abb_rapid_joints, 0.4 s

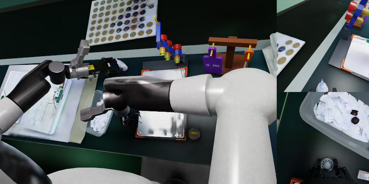R joints 71 5 -100 -87 40 53 31, 271 155 22, -10 33 -94, 96 28 0, 28. L joints -60 57 87 -73 -55 3 -37, 507 212 53, 39 -68 -62, -87 -50 0, 46. Camera 145 -199 773, 29 36 -89, 11 -93 -34
T_ROB_R: MoveAbsJ [71.3,4.8,-100.1,-87.4,39.9,52.7,31.3], vmax, fine, tool0;
T_ROB_R: g_MoveTo 28.4;
T_ROB_L: MoveAbsJ [-59.6,57.1,87.1,-73.1,-55.0,2.8,-36.8], vmax, fine, tool0;
T_ROB_L: g_MoveTo 45.9;

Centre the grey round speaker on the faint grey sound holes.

T_ROB_R: MoveAbsJ [72.7,17.4,-95.8,-94.8,42.7,52.7,31.3], vmax, fine, tool0;
T_ROB_R: g_MoveTo 0.0;
T_ROB_L: MoveAbsJ [-53.4,71.7,86.4,-100.1,-63.0,7.3,-8.3], vmax, fine, tool0;
T_ROB_L: g_MoveTo 39.9;
